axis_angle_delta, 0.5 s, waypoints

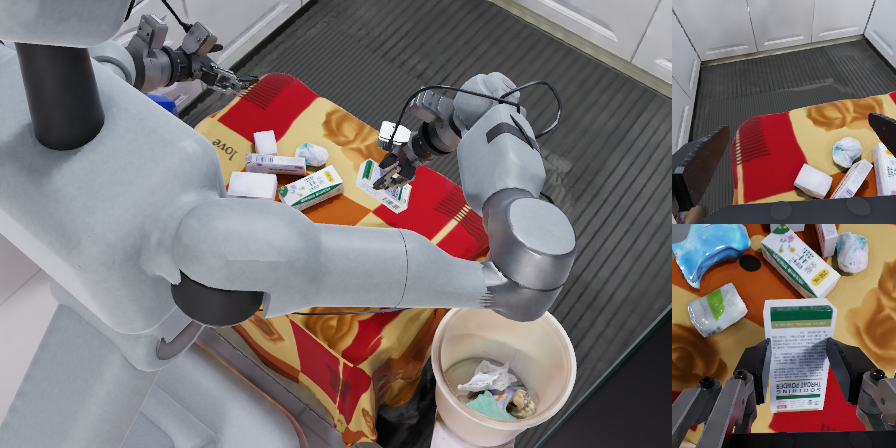R 447 -100 663, -19 46 -87, 91 41 3, 45. L 425 210 769, 81 -13 -57, -15 -99 1, 100. Camera -207 -530 1810, 39 32 -86, 63 -78 0

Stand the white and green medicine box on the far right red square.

right position: 4.8 -4.4 0.0; rotation: 0.79 0.12 -0.60 33.5; gripper: 4.2
left gripper: 10.0
